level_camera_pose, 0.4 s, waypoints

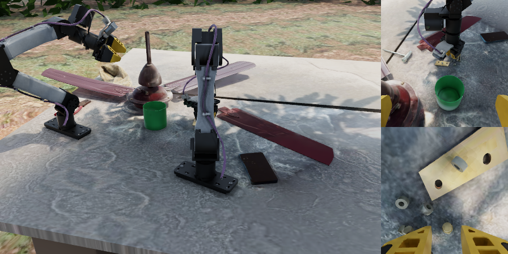R 54 687 1302, 0 100 -1, 67 0 75, 22. L -262 423 1350, 91 42 -4, -4 -1 -100, 92. Camera 711, 0 48 88, 100 1 0
R514672576500600499567500575022 L435606588591542496496499400092

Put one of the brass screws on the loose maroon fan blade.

R514675575500600499567500575022 L435606588591542496496499400093
